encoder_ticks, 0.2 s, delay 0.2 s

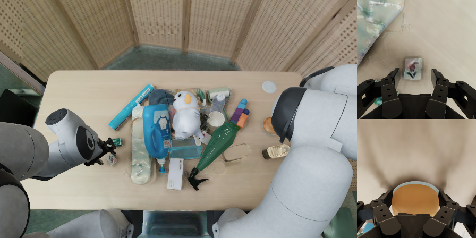R joints -6 38 -33 -117 50 118 -29, 433 -498 14, 0 48 -88, -100 -1 0, 75. L joints 25 0 -15 -166 -15 152 121, 278 290 44, -20 -16 -97, -61 79 0, 52. Camera 118 -26 905, 37 0 -93, -1 -100 0
1979,2485,1672,717,2617,3388,1721,75,2333,2048,1880,158,1879,3777,3429,52

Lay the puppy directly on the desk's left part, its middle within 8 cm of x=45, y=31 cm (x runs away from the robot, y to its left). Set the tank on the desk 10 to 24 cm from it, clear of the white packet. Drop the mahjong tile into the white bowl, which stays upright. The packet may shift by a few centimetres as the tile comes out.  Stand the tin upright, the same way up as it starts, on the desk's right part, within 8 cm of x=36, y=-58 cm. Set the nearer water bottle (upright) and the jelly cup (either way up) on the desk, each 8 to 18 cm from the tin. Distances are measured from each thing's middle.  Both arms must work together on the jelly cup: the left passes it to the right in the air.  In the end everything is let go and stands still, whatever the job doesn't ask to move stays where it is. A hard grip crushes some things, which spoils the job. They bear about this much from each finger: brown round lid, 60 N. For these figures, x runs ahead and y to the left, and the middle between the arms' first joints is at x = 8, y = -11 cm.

1979,2485,1672,717,2617,3388,1721,35,2327,2117,1877,170,1882,3821,3424,52
